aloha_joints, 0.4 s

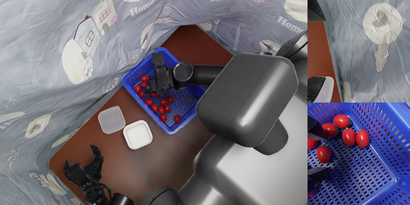R joints -11 -11 38 -72 -96 16 -60, 340 -67 39, 10 10 -99, -63 -76 -14, 55. L joints 25 7 21 -102 -2 15 -33, 372 342 174, 79 -20 -58, -24 -97 1, 103. Camera 122 172 1273, 15 -16 -98, -73 -68 0
[0.432, 0.116, 0.364, -1.786, -0.039, 0.267, -0.583, 1.00, -0.195, -0.199, 0.656, -1.259, -1.668, 0.276, -1.040, 0.54]

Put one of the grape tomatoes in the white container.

[0.432, 0.116, 0.364, -1.786, -0.039, 0.267, -0.583, 1.00, -0.202, -0.196, 0.665, -1.234, -1.669, 0.271, -1.021, 0.53]
